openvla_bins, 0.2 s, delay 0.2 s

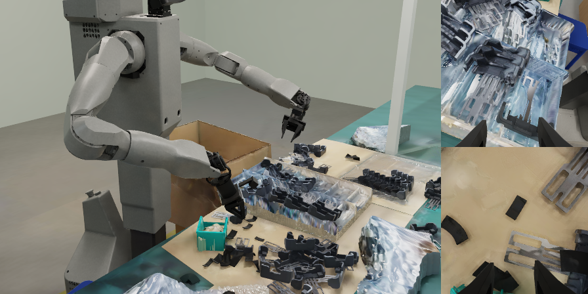R 72 232 1718, 46 82 33, 5 35 -94, 32. L 292 -40 2170, -41 78 -48, -91 -37 17, 41. Camera 909, 0 -94 -34

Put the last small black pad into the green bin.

142 130 127 131 156 130 90 128 128 128 128 128 128 118
